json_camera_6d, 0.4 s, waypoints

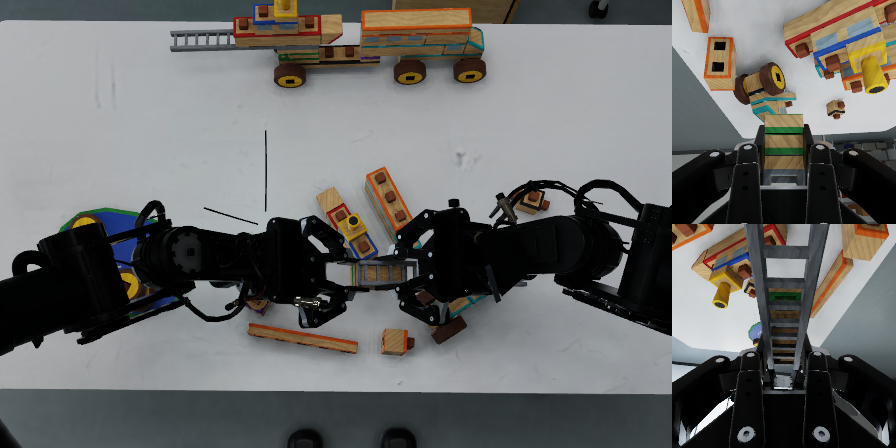R 62 62 845, -66 15 73, 2 98 -17, 32. L 28 67 866, 75 12 65, -2 -98 20, 32. Camera 1005, 0 -26 -97
{"right": {"position": [0.062, 0.062, 0.845], "rotation": [0.747, 0.097, 0.658, 0.025, 0.985, -0.174], "gripper": 0.032}, "left": {"position": [0.028, 0.067, 0.866], "rotation": [-0.663, 0.162, 0.731, -0.020, -0.980, 0.199], "gripper": 0.032}}

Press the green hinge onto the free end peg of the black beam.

{"right": {"position": [0.062, 0.062, 0.845], "rotation": [0.746, 0.097, 0.659, 0.025, 0.985, -0.173], "gripper": 0.047}, "left": {"position": [0.028, 0.067, 0.866], "rotation": [-0.663, 0.162, 0.731, -0.020, -0.980, 0.199], "gripper": 0.000}}
